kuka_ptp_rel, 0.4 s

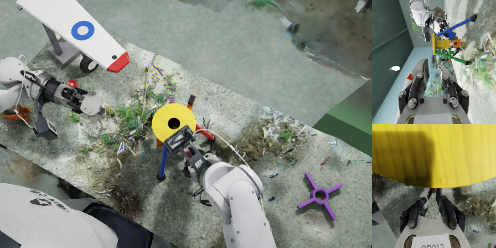R joints -69 -37 51 -115 -36 -22 59, 386 -110 66, 28 57 -78, 91 -41 3, 9. L joints 84 -46 -63 -88 133 16 66, 360 133 163, 11 -99 0, 0 0 -100, 21. Camera 176 -213 956, 30 17 -94, 48 -88 0

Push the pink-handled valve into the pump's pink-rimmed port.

R: PTP_REL {A1 0.46, A2 -0.84, A3 -0.38, A4 0.46, A5 -0.32, A6 0.12, A7 0.34}
R: GRIP(6.1)
L: GRIP(22.1)
